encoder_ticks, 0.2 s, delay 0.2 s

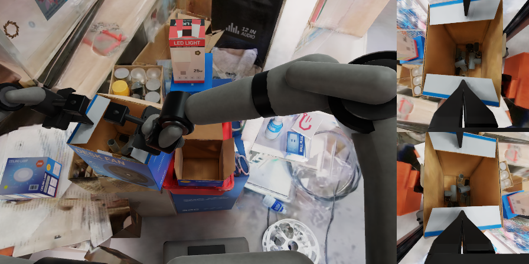R joints -108 7 -98 -99 104 25 11, 355 174 452, 31 43 -85, 93 -34 17, 0. L joints -76 72 -82 -74 29 -37 -71, 403 322 452, 1 -52 -85, -95 26 -17, 0. Camera 44 49 1023, 48 -3 -87, -5 -100 0
825,2130,937,925,3236,2337,2170,0,1181,2865,1118,1203,2379,1631,1243,0

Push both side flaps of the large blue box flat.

824,2130,937,926,3236,2337,2167,0,1181,2863,1117,1203,2377,1631,1247,0
